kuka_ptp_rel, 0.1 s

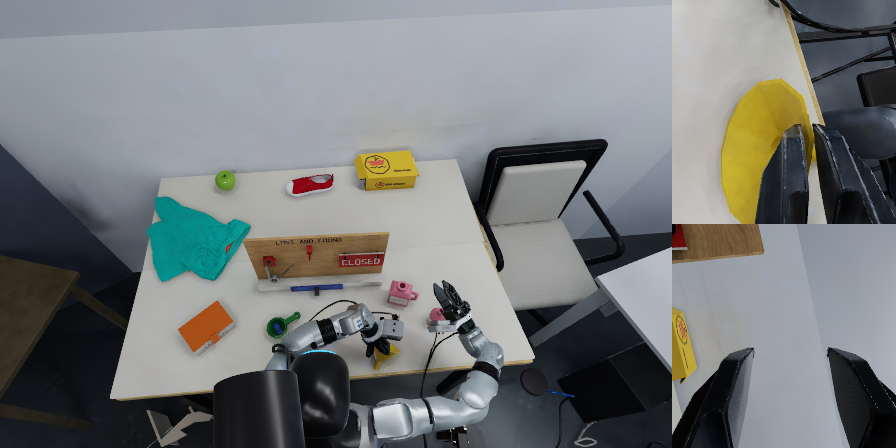R joints -20 -80 22 41 -22 -62 -52, 314 -316 243, 82 46 35, -26 -24 93, 43. L joints -95 -5 -64 38 -39 54 -54, 195 -177 78, -36 -49 -79, -93 25 27, 7. Camera -82 -23 1177, 55 -2 -84, -5 -100 -1

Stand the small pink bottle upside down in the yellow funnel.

R: GRIP(46.2)
L: PTP_REL {A1 -0.26, A2 0.01, A3 0.28, A4 -0.01, A5 0.01, A6 -0.50, A7 -0.12}
L: GRIP(0.0)
